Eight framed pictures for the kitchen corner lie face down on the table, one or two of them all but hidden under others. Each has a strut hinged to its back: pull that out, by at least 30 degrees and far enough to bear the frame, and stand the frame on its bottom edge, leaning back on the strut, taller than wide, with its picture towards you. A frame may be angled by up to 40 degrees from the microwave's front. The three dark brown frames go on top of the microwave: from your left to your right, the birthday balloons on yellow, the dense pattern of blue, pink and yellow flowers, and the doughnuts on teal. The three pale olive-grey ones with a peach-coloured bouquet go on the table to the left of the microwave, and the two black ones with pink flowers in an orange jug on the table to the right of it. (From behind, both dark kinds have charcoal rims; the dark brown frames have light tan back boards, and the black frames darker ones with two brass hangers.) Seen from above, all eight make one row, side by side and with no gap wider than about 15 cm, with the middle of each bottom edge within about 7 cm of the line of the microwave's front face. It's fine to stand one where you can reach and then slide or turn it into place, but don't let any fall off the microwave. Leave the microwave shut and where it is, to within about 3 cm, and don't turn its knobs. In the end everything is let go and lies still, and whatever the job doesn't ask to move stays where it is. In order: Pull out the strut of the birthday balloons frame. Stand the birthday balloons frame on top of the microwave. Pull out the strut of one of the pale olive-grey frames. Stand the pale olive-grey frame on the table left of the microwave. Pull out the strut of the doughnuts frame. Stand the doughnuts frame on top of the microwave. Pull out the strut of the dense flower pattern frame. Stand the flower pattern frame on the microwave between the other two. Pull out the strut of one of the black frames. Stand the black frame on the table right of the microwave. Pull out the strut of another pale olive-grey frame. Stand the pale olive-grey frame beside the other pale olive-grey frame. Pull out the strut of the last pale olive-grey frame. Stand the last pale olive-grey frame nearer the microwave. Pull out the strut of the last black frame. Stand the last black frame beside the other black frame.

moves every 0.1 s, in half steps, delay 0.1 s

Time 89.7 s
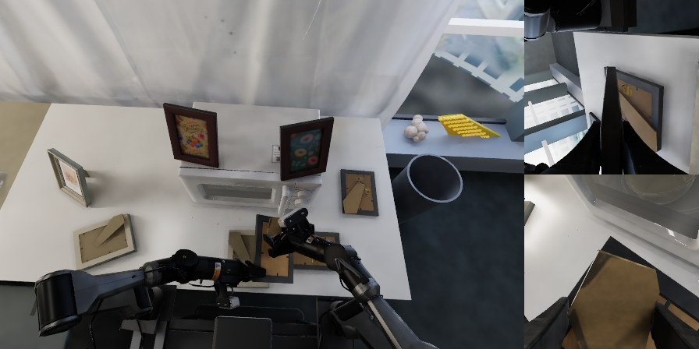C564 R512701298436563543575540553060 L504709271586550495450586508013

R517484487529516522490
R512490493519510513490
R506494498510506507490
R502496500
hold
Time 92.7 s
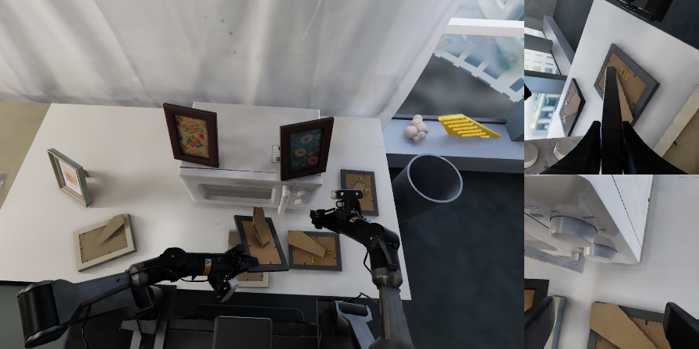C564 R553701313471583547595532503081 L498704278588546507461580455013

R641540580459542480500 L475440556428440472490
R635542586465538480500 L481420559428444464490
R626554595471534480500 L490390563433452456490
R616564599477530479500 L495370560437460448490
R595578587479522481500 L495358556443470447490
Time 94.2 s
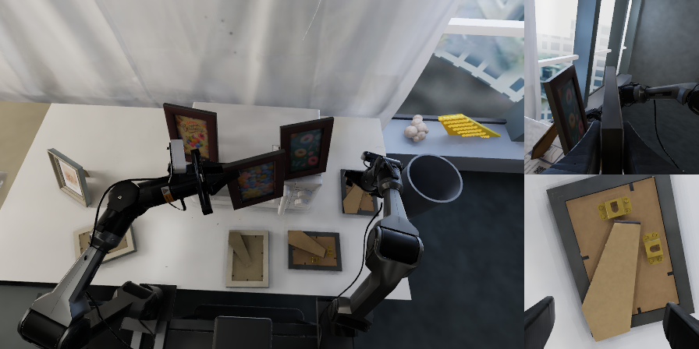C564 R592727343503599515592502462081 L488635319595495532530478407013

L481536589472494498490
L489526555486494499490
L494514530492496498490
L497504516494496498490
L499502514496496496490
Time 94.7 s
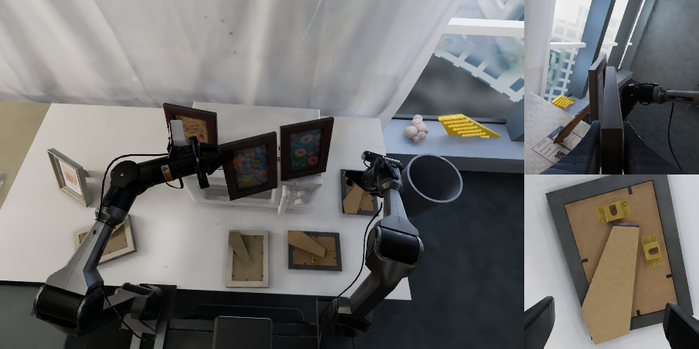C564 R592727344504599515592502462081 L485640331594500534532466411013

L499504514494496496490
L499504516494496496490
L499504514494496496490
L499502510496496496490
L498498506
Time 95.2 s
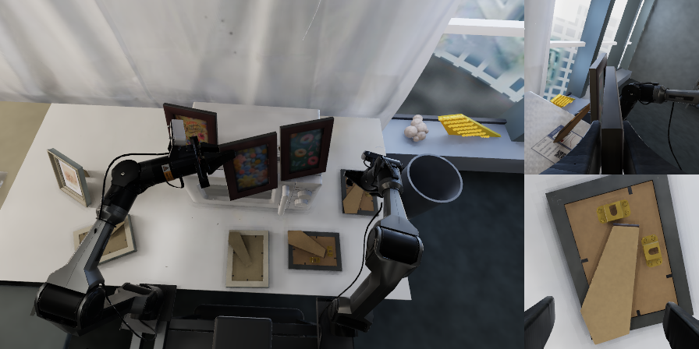C564 R592727344504599515592502462081 L485640332594500534532465412013

L498500506
L498502504
L500504502
hold
hold
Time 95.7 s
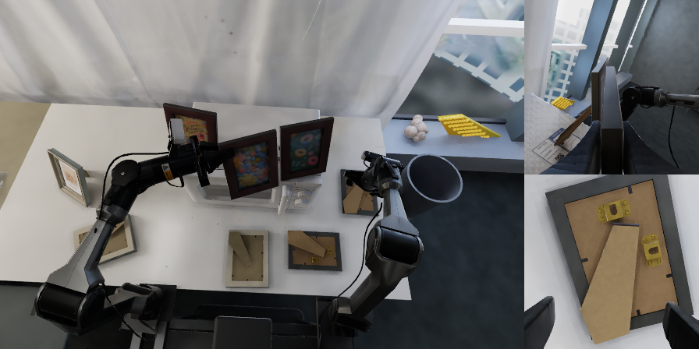C564 R592727343504599515592502462081 L485640333594499535532464412013

hold
hold
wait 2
L495502510508498500490
L487502523516496497490
L492504539518490499490
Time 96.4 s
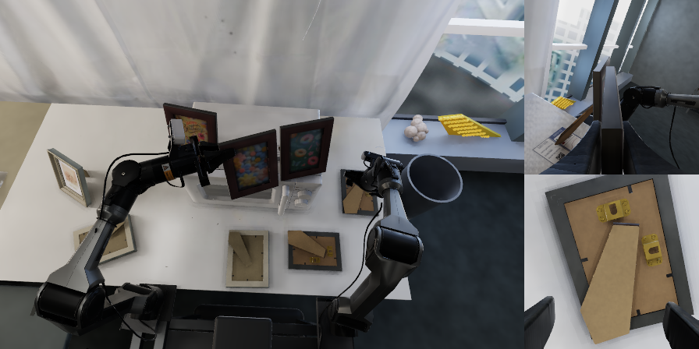C564 R592727343504599515592502462081 L485640333593498536533465412013

L497504546516486503490
L508510542514486505490
L518514533512486505490
L523512517512492503490
L520510507510496501490
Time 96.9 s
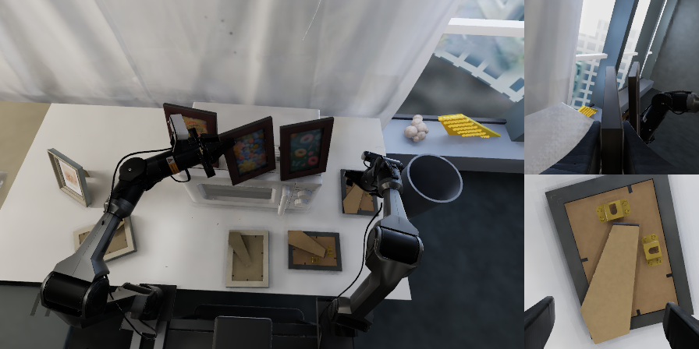C564 R592727343504599515592502462081 L485643343589496545543473414013

L516508499506500502490
L512502495
L508500496504502502540
L508500494504502502540
L508502494504502502536
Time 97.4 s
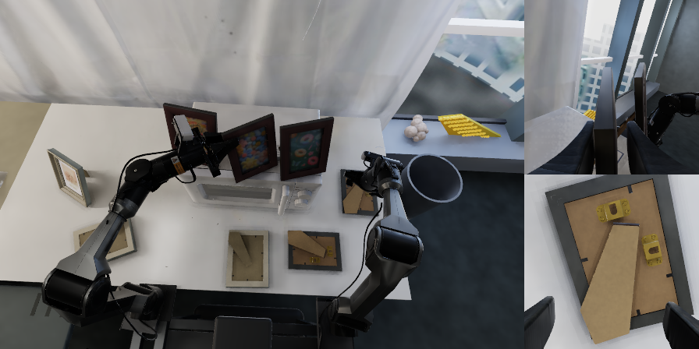C564 R592727343504599515592502462081 L486644344588495547545474414032

L508504494502502504516
L504506496
L502506498
L502504498
L502504498
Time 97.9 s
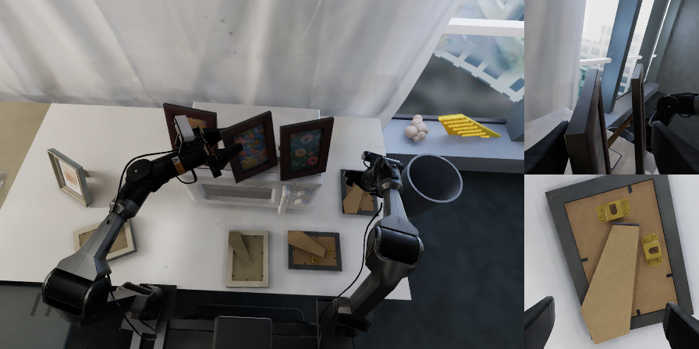C564 R592727343504599515592502462081 L487644343588495547544475414057

hold
hold
L475500487
L453500477
L440500471
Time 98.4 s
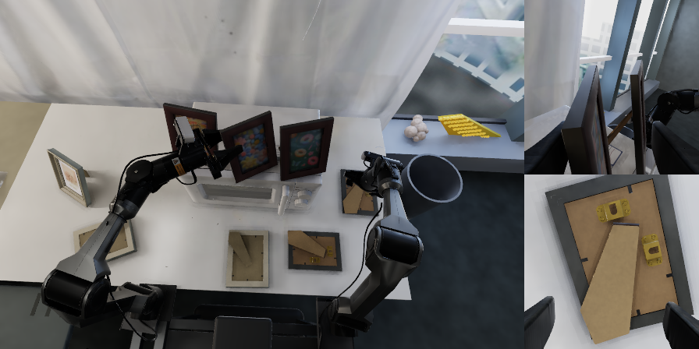C564 R592727343504599515592502462081 L486645342588496547545476414057

L442500469
L465500478
L483500485
L494500492
L496500494
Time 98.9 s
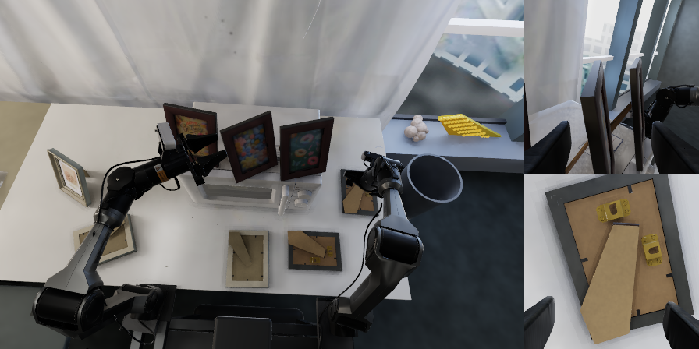C564 R592727343504599515592502462081 L477645339588496547545477414057

L498498494
L498498496
L498498496
hold
hold
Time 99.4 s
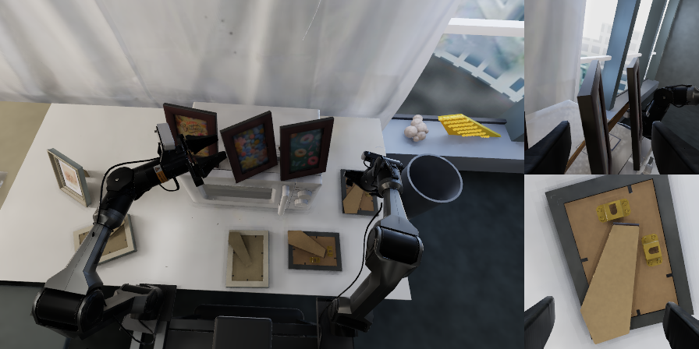C564 R592727343504599515592502462081 L477644338589495546544476413057

hold
hold
R500532498488500505491
R498564494477500509491
R496580492473498510494
R495578488473498510500
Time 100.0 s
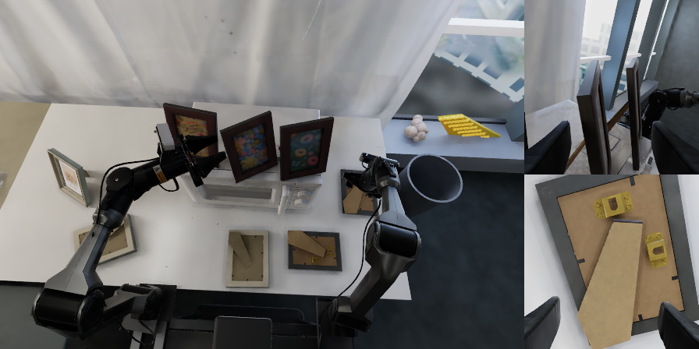C564 R592734343502600508592501461072 L477644338589495546544476413057

R496556492484500507500
R496540498492500504500
R498530504
R498530504
R498520504502498502460
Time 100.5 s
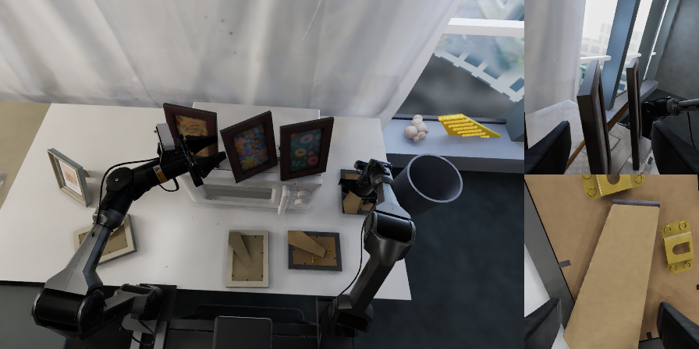C564 R592745341499600498592500461071 L477644338589495546544476413057

R498510502502498502460
R500508498500498502460
R498508496498500502460
R498508496498498502460
R500508496498498500460
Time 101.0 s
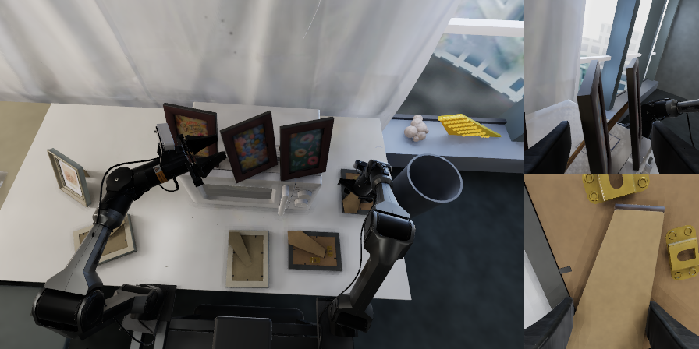C564 R592746342499600499592501461053 L477644338589495546544476413057

R500508496
R500506496
R500506498
R500506498
R500506498
R500506498
R500506498
R500504498
R500506498
R500506498
R500506498
R500506498
R500506498
R500484498
R500462496
R495426484502506498490
R493392476508514496490
R484356461518524491490
R477338451527530486490
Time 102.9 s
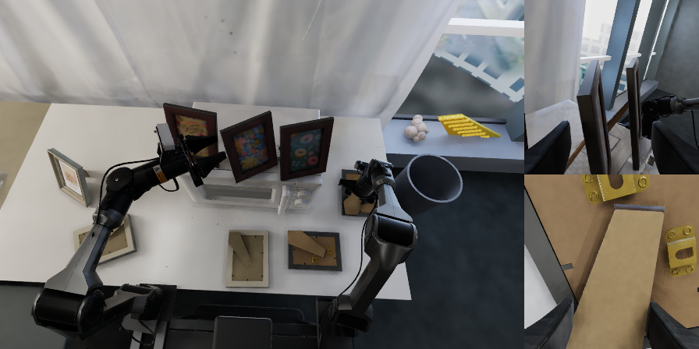C564 R590739338499600499592501460053 L477644338589495546544476413057

R466338436533530486490
R458346426535528486490
R447360415541524488490
R443372409547520489490
R433390408556510491490 L495510488500486496500
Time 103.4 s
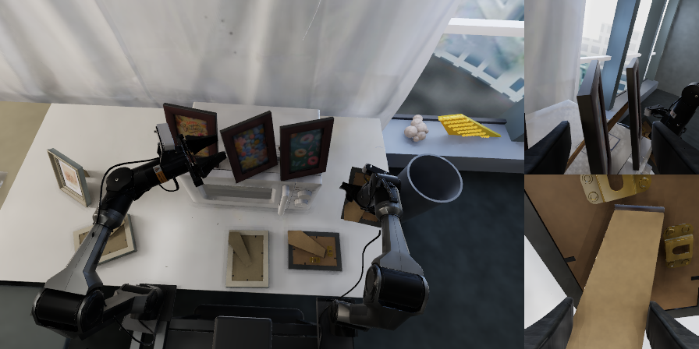C564 R583715325507599515585502447053 L477644338589495546544476413057

R425402412562502494490 L493518476497470490500
R411424423568484500490 L487540455492454492500
R402436432572468502490 L485560441484446495500
R391450452570450506490 L486572427474452505500
R384456467568438506490 L490576422465462512500
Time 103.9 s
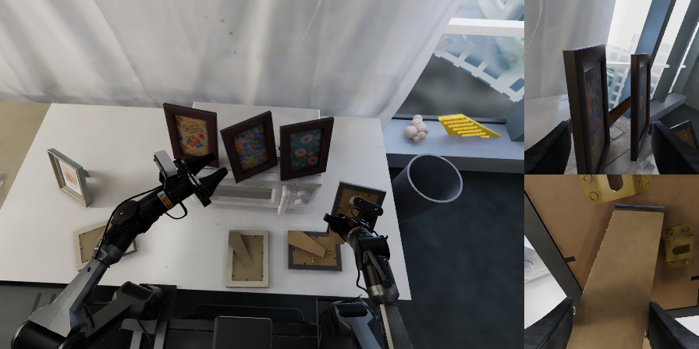C564 R563702303505585553590519460053 L476652328576496565561470427057

R375458479562430506490 L493580412451478523500
R367458484558424507490 L496584402442490529500
R361458482553422509490 L495594380428508540500
R352458476549420509490 L498594360422522543500
R348466465543418508490 L495576348428532540500
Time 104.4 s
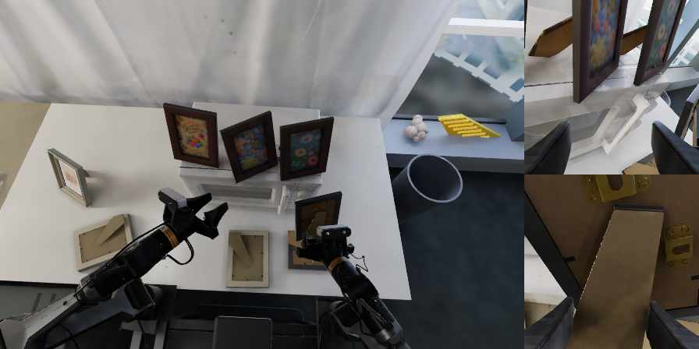C564 R538702297469563571595526518053 L475669307565535568576459449057

R345474457539420508490 L489560348434536536500
R353494446529426508490 L487542375448532531500
R358510438521430511490 L490528394459528524500
R382520437511444511490 L496512436477520513500
R402524438503454512490 L500502470490512507500
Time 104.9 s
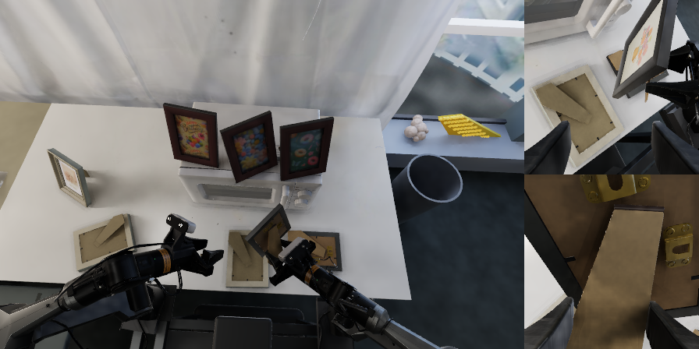C564 R512707289437554555574521564053 L472679282563569536576456453057

R429514450501466512490 L503496488498506502500
R446506459499476514490 L504492496
R463486478501488514490 L504492498
R471472492501494514490 L504492500
R480466501503498514490 L504494500
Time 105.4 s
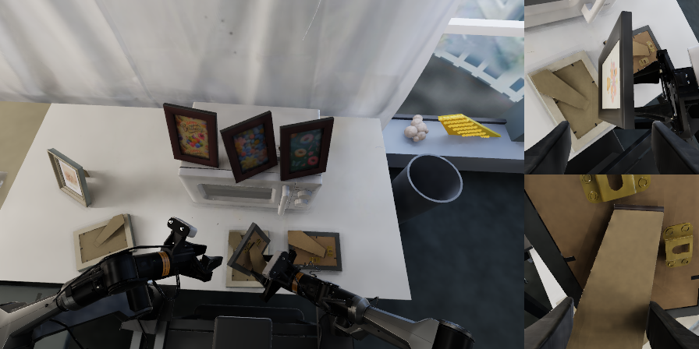C564 R501718278426556537557522580053 L472680279562572530575456451058

R482466503503500514490
R482464503503500514490
R482466503503500512490
R484470505503500512490
R486472505503500510490
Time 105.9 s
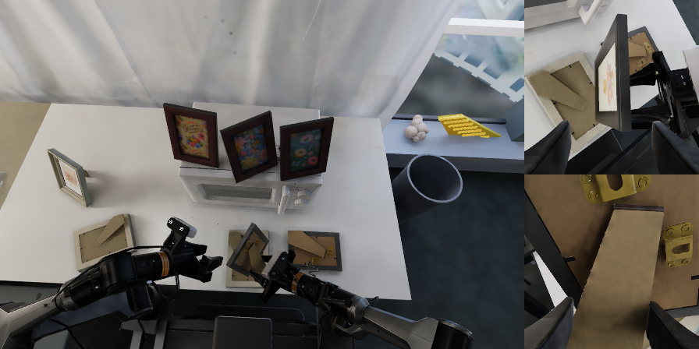C564 R500717277425556537556523580053 L472679278563572530575455451058

R490478503502500508490
R496488502
R500496500
R500498500
hold
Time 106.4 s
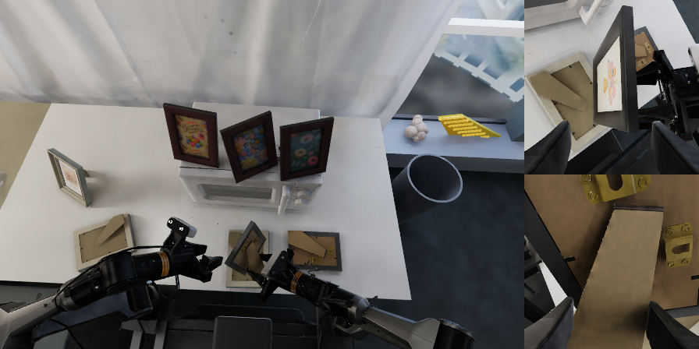C564 R498714278423552537555524580053 L472679278563572530575456450058

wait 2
L506504498502500504500
L514508497505500510500
L534522500511496521500
L552536503518494531500
L557548511518492531500
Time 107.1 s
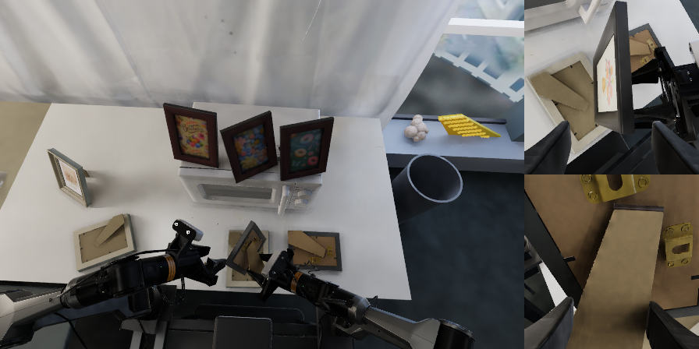C564 R498714278423551537555524580053 L475680277558575532577463448058

L553552517516492527500
L543552520509494518500
L537550520507498510500
L525530515504500502460
L513522509502500502460
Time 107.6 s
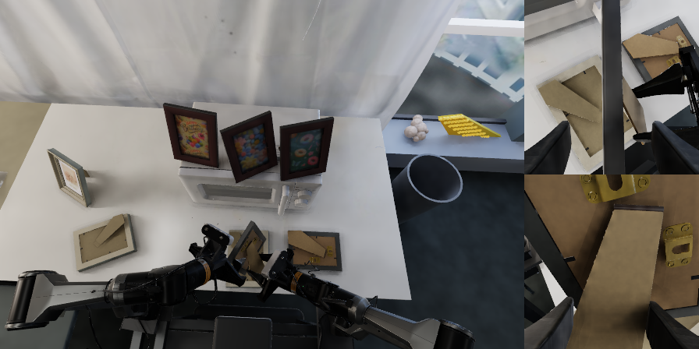C564 R498714278423551537555524580053 L485690280545580540583479448050

L502514506500498502460
L498514506500498504477
L500512504500500502488
L500510504500500502488
L502510502500500502488
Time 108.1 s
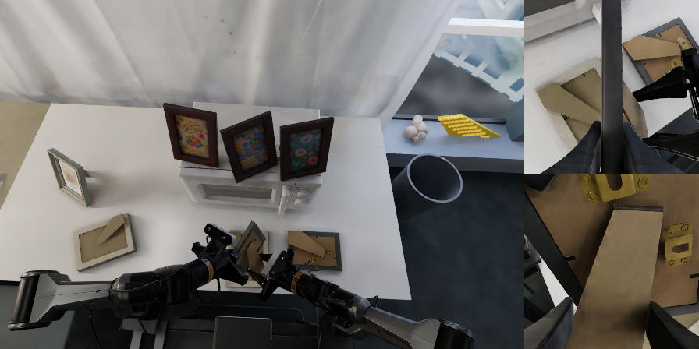C564 R498714278423552537555524580053 L486691281545579541583480449012

R502494496495502490490 L500508500502504502490
R506490492491502480490 L496508498504510500490
R509484485484504469490 L494506496506514500490
R511476481482506463490 L492502494506516498490
R509474481482506463490 L492500494506516498490
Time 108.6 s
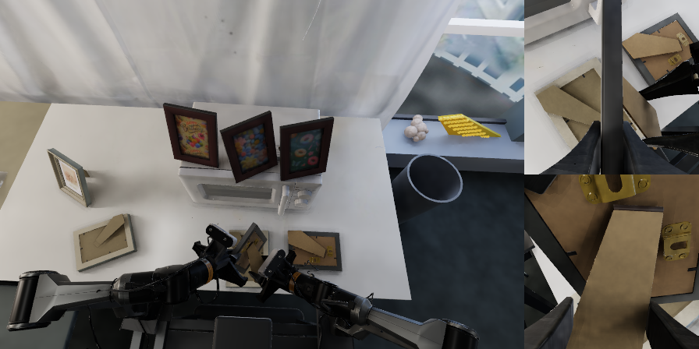C564 R500714276432565535561522576053 L485693281547579541580482443012

R507474482482506467490 L492500494504516496490
R501480490489502481490 L492500496502508498490
R496488494496500492490 L492504496
R492492496 L492504496
R492494498 L492506498
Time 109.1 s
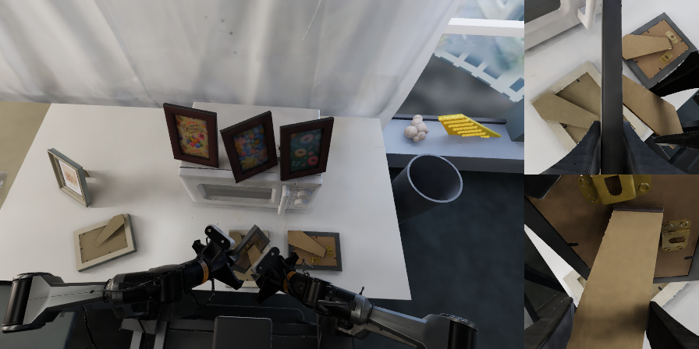C564 R503710274446578531567518572053 L485692280552576539575481437012

R492494498 L492504498
R492494498 L492504498
R492494498 L492504498
R492494498 L494504500
R494496500 L494504500
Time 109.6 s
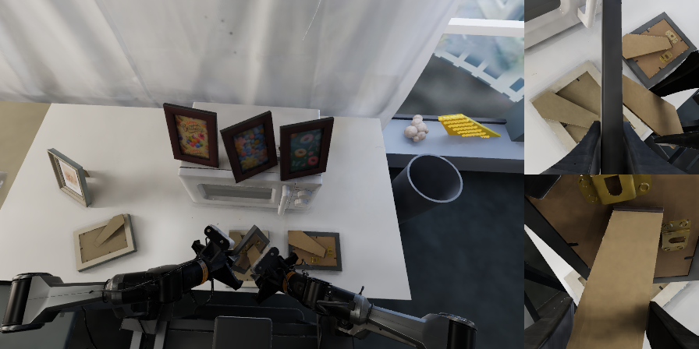C564 R502710273446579530567518572053 L485692280552576539575481437012

R496496500 L496504500
R496496500 L496504500
R498496500 L496504500
R498496500 L496504500
R498496500 L498504500
R498496500
R498496500
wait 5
R498498500502498500522
R498498500502498500522
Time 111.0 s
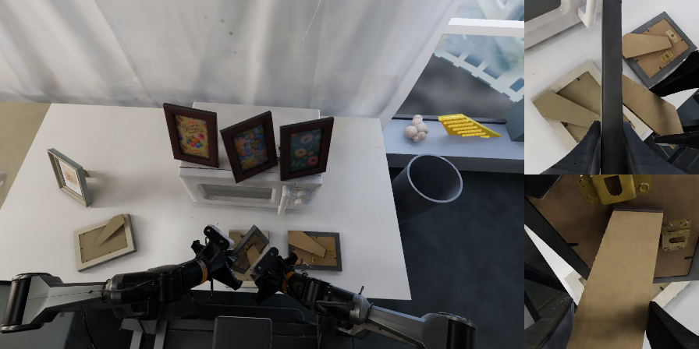C564 R502710273446579530567518572055 L485692280552576539575481437012

R498498500500498500518
R518524501493506490500 L512480499499500490490
R528538498491508486500 L518470499499500486490
R526536500491510486500 L516472499499500486490
R522530501491508490500 L514476499499500488490
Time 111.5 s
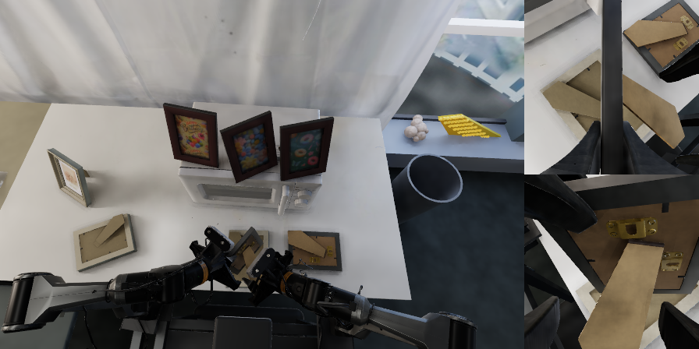C564 R499706273441574531562518576074 L483696280547579539576486437012

R532496492496506492500 L508484500500500492490
R541466482 L502490500
R559438485512490491494 L500494500
R566418496527478486494
R563422514544458471490 L500498504512512501490
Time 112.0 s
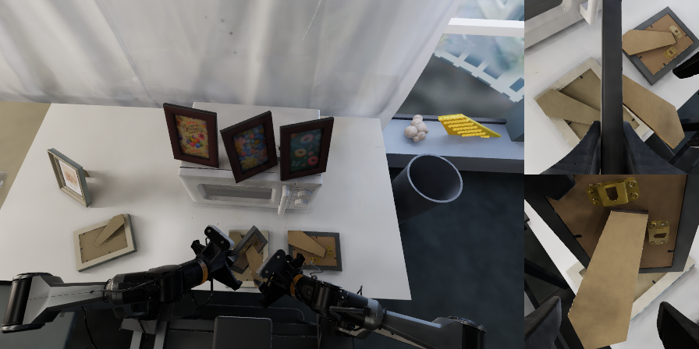C564 R508703272446578532564514575070 L484693280550577539575483436012

R560430529556446461493 L501496510524524503490
R542436540561436454491 L503494516547542509490
R525438545561432452494 L503496520561554515490
R509444552557434451500 L503496520571560518490
R503448558553436451500 L503494518575562520490
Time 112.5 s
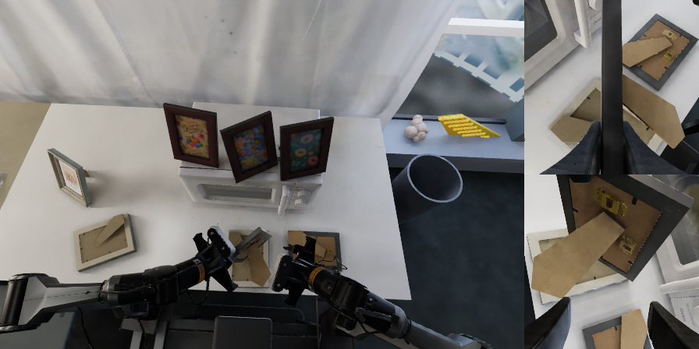C564 R518689280454578541529469591057 L485691283557569544560501420012

R499466554544450457500 L505492514577562522490
R501476548536460464500 L505492514577560524490
R498486528521476479500 L505492512575554524490
R497488516511488489500 L503494510571550524490
R496490508506496498500 L500496508559538521490
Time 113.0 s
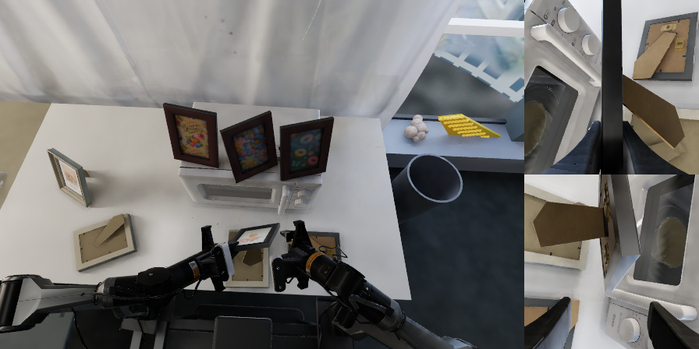C564 R519683289460578547492445583057 L486688286568555549524546414012

R496490506 L500498506547530517490
R496492506 L498502504529518510490
R496492504 L496506504514510507490
R496494504 L496508502506504506490
R498494502 L496510502504500504490
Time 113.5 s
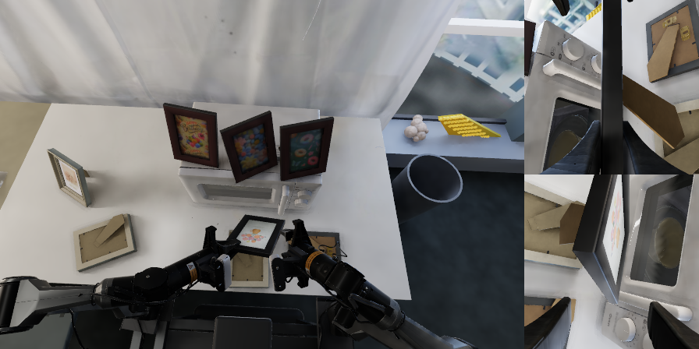C564 R518683290460578548490444582057 L487686287574546548503570429012

R498496502 L496510502
L494512502
L496510500
L496506500
hold
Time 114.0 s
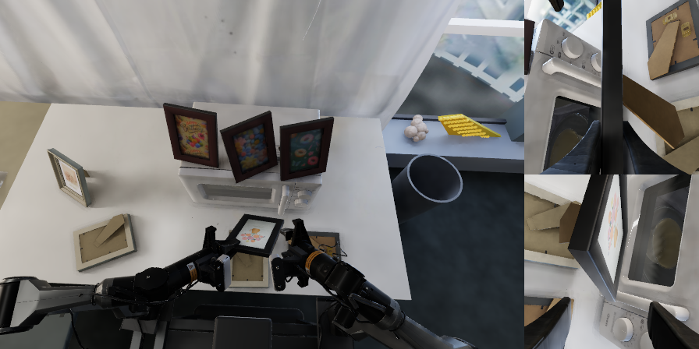C564 R518682290460578548489444582057 L487687287574546549503571429012

hold
hold
hold
hold
hold
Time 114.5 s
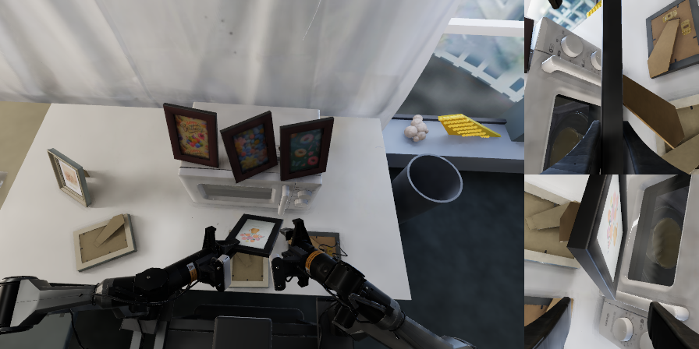C564 R518682290460578549489443582057 L486687287573547549502571429012

R492514502506502504500
R486528507514506505500
R479548515521508509500
R475560523523510511500
R474556528519508509500
R474550530513506509500
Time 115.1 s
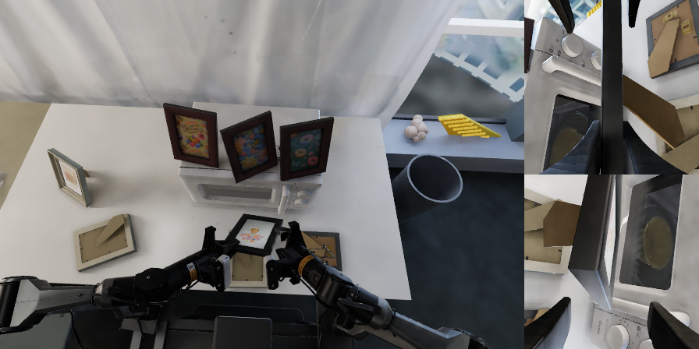C564 R515689294459570559495434575057 L486687287573547549502571429012

R476544527508504506500
R479540525
R491528517502502500460
R498518508500502500460
R504510502498502500460
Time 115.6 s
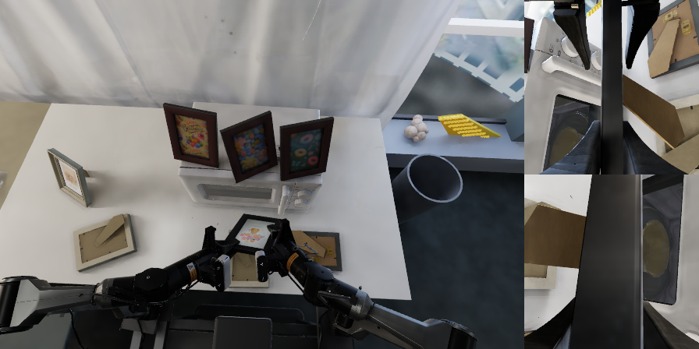C564 R510696299459566563498430572033 L486687287573547549502571429012

R506510500498502500477
R506508502500502498488
R508508500498502498488
R508508500498502498488 L504502498
R506506500
R506506500
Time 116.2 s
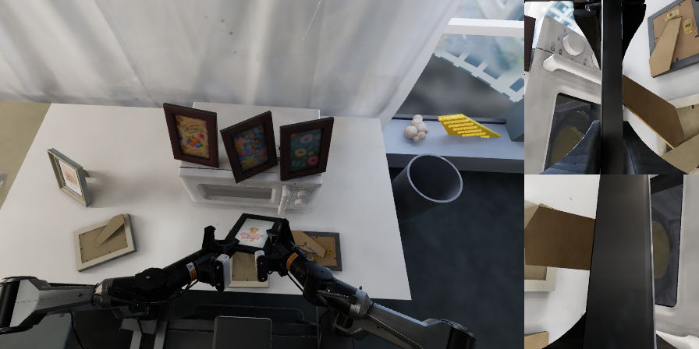C564 R510697299458566563498430572013 L486687288573547550503571429012

R506506500
R506506500
R506504500
R506504500
R504502502
R504502502
hold
